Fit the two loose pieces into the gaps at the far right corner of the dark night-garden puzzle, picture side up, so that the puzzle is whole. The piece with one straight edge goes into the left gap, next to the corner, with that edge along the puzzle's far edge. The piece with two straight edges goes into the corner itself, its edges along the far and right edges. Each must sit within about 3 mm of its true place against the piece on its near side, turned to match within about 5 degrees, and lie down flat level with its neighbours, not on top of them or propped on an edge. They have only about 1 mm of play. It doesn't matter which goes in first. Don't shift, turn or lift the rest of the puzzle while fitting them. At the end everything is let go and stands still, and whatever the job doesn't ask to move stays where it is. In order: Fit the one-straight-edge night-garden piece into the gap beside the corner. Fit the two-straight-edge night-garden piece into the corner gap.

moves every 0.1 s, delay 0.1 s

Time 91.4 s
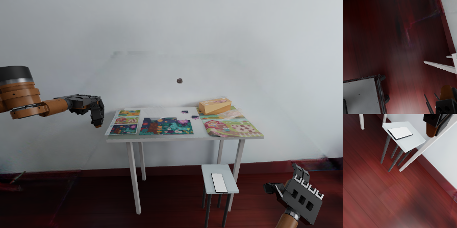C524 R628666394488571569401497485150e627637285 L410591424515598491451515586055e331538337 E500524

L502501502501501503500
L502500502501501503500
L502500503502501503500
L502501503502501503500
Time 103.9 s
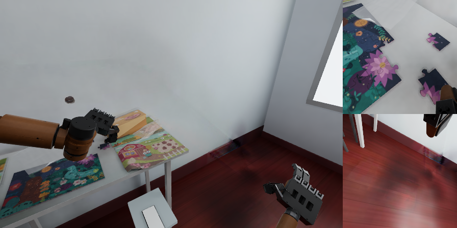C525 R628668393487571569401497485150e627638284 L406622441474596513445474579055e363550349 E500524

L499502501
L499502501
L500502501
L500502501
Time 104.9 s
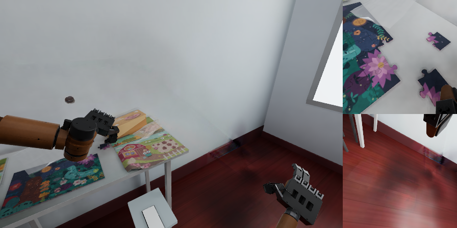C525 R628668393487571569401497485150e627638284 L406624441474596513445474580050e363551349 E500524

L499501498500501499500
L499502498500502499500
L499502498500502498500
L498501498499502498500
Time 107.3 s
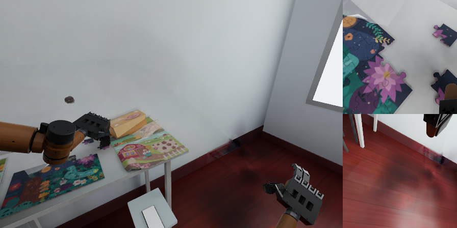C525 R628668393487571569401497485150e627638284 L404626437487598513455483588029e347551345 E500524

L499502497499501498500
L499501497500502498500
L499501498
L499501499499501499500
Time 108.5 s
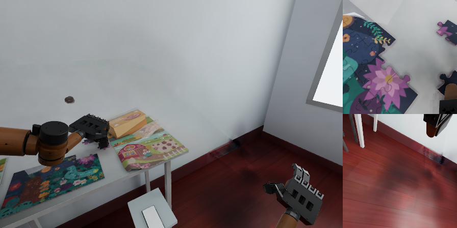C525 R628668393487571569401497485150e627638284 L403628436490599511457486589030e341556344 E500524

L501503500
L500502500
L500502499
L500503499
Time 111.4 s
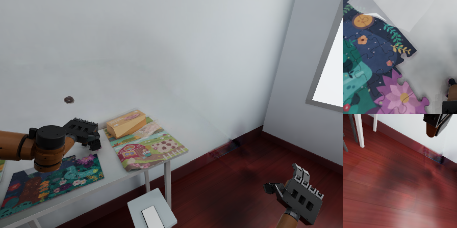C525 R628668393487571569401497485150e627638284 L390630431489599509441486579029e339557343 E500524

L491500496500497500500
L491501495500497500500
L492501496
L493500496500499500500
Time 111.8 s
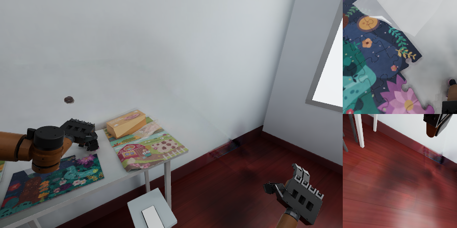C525 R628668393487571569401497485150e627638284 L386630430489599509438486577029e338557343 E500524

L494500495
L495501495500498500500
L495501496
L496500496
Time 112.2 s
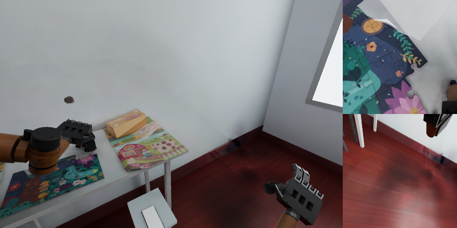C525 R628668393487571569401497485150e627638284 L384630428489599509436486576029e336557342 E500524

L495500496
L496501497
L497501498
L498500497500499500500
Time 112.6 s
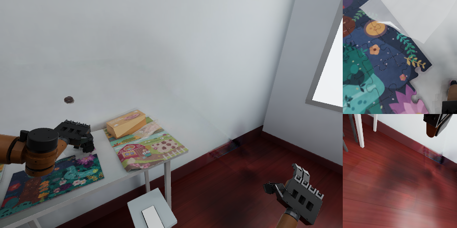C525 R628668393487571569401497485150e627638284 L382630426489599509436486576029e335557341 E500524

L497500497
L498501498
L498501498
L498500497
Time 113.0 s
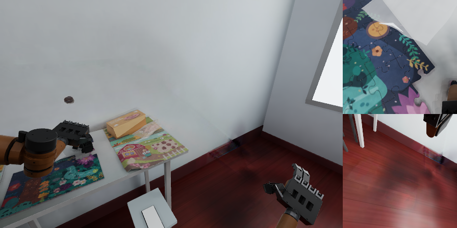C525 R628668393487571569401497485150e627638284 L381630425489599509435486575029e334558341 E500524

L498500498500499500500
L498501498e498506499
L499501498e496508498
L499500498
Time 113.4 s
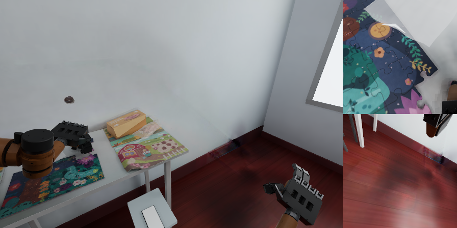C525 R628668393487571569401497485150e627638284 L381630424489599509435486575029e331562339 E500524

L498500498
L498500498
L498501498
L498501498500499500500
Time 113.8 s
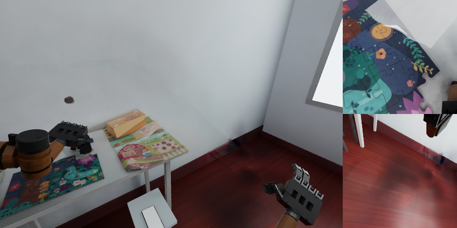C525 R628668393487571569401497485150e627638284 L380630424489599509435486574029e328567338 E500524

L498500498
L499500498
hold
hold
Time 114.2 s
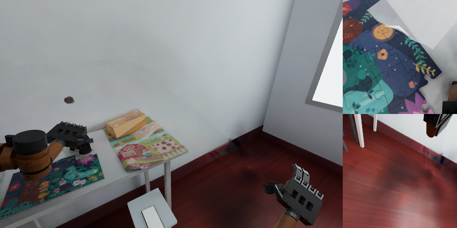C525 R628668393487571569401497485150e627638284 L379630423489599509434486574029e327569337 E500524

hold
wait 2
L500495500
L500490500
L501492501501503502505
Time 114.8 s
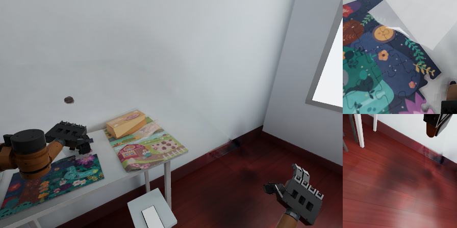C525 R628668393487571569401497485150e627638284 L379629423488599508434486574029e326571336 E500524

L501496503501506504505
L501498505501507504505
Re497494501 L502497507501507503500
Re497494501 L502497508501506503505e499485500
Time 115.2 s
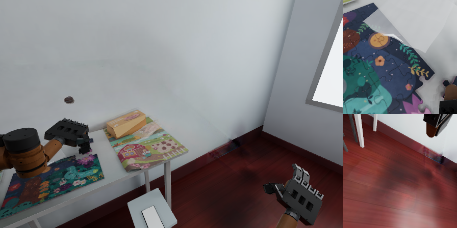C525 R628668393487571569401497485150e627638284 L380627425484598511442482579038e322572333 E500524

L502497508501505503500e502483503
L502497508501504503500
L502498507500503503500
L502499506500503502500
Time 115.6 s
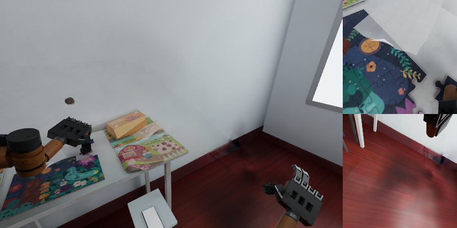C524 R629667395487571569401497484150e629636287 L382626427480597513448478582043e325567332 E500524

L502499506501503501500e505487504
L502499506501503501500e506485505
L502497506501502502500
L501499504500501502500
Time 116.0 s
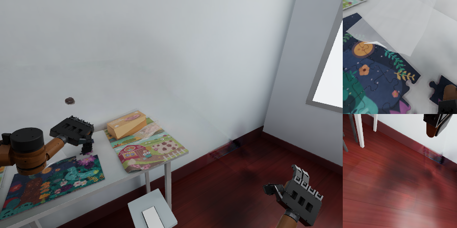C524 R629667395487571569401497484150e629636287 L383626430479597515452477584043e326563333 E500524

L502500503500502501508
L502499504500502501508
L500500504
L501499503
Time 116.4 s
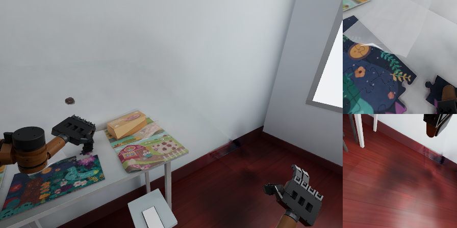C524 R630667395487571569401497484150e629636287 L384626431477596515454476586052e326563334 E500524

L501499502500501500500
L501499502
L500500503501501501500e503495502
L501500503
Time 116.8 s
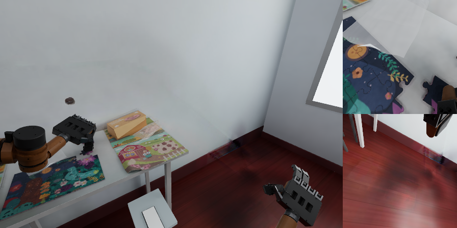C524 R629667395487571569401497484150e629636287 L384626432477596516455475586052e327562334 E500524

L501499502
L501499502
L501499502500501500500
L501500502
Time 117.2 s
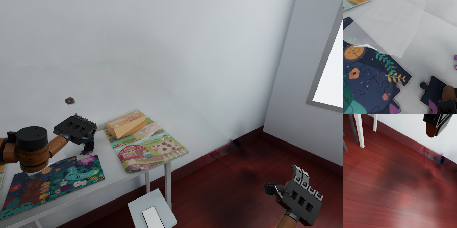C524 R630667395487571569401497484150e629636287 L385626433477596516456475586052e328561335 E500524

L501500502500501501500
L501499502
L501499503
L501500502500501500500
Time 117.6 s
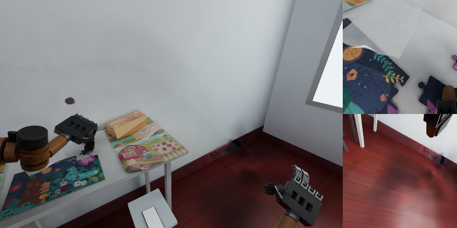C524 R629667395487571569401497484150e629636287 L385626434476596517457474587052e328561335 E500524

hold
hold
hold
hold
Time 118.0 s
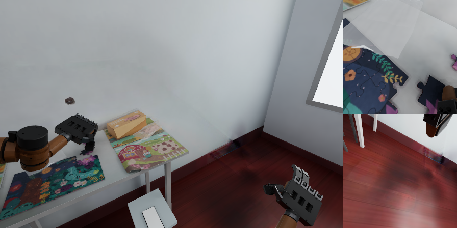C524 R630667395487571569401497484150e629636287 L385626434476596517458474587052e328561335 E500524

L499500501500497500500
L499500502500495500500
L500501501500495500500
L500501500500497500500
L501501501500497501500
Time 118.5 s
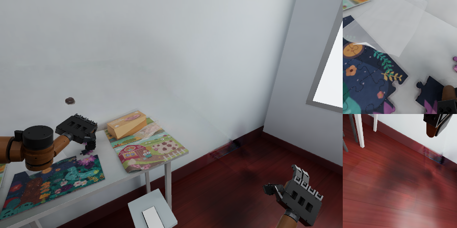C524 R630667395487571569401497484150e629636287 L384626435475596515453474584051e332561338 E500524

L499501502500495500500
L500501501500494500500
L500500500500496500500e513492507
L501501500e508492504
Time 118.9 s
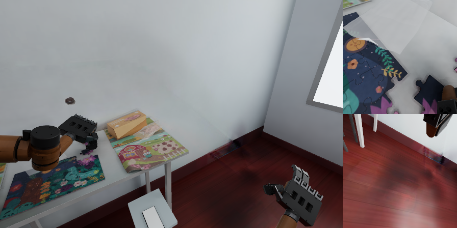C524 R630667395487571569401497484150e629636287 L384626435474596514447474580051e336560340 E500524

L500501501
L500502500
hold
L500501500
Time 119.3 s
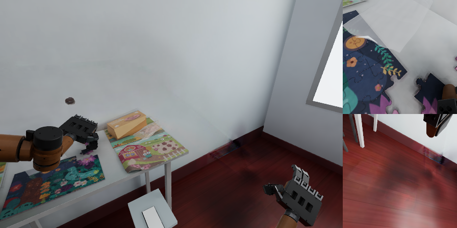C524 R629667395487571569401497484150e629636287 L384627436474596514446474580051e338558341 E500524

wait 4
L500500501
L500500502
L500500502
L499500502
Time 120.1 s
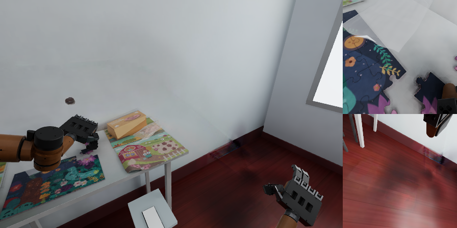C524 R629667395487571569401497484150e629636287 L384627436474596514446474580051e338559341 E500524

L499500502
L500500502
L500500502
L500500502
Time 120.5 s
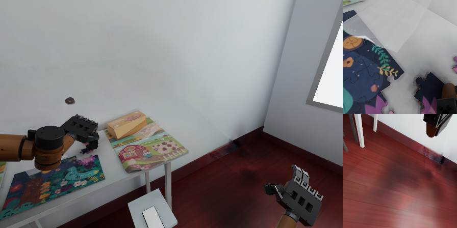C524 R629667395487571569401497484150e629636287 L384627437474596514446474580051e338559341 E500524

hold
hold
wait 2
L499500498500503500500
L499500497500505500500
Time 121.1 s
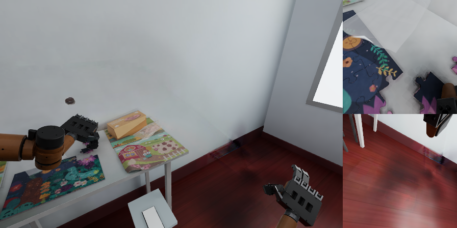C524 R630667395487571569401497484150e629636287 L384627437474596514447474581051e338559341 E500524

L498500496500504500500
L498500497500504500500
L499500497500504500500
L499500497500504500500
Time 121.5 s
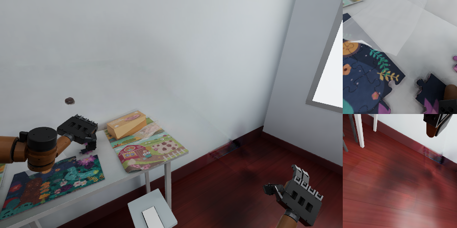C524 R630667395487571569401497484150e629636287 L384627436475596516453474584051e333559338 E500524

hold
L498500498500502500500
L499500498500503500500
L499500498499503500500
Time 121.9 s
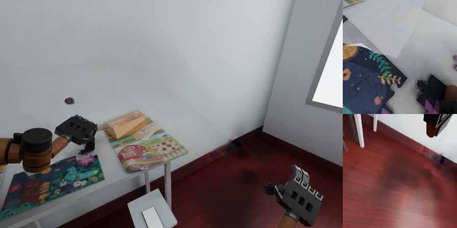C524 R630667395487571569401497484150e629636287 L384627435476596517457474586051e330560336 E500524

L499500498499503500500e488507492
L499500498500503500500e488510491
L499500497500503500500
L499500497500504500500
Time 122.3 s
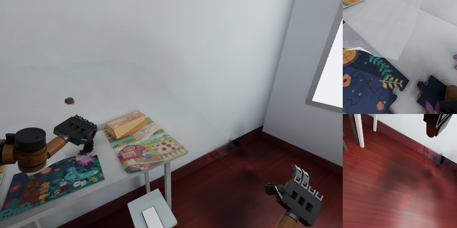C524 R630667395487571569401497484150e629636287 L384627434476596518461474588051e326562333 E500524

L499500497500504500500
L498500498
hold
hold
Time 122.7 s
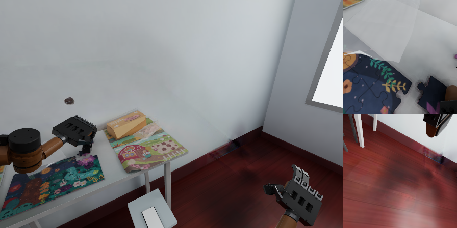C524 R630667395487571569401497484150e629636287 L383627433477596519465474590051e323563331 E500524

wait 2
L500495500500499500500
L500490500500497500500
L501493501500494500500
L502499501500492500500
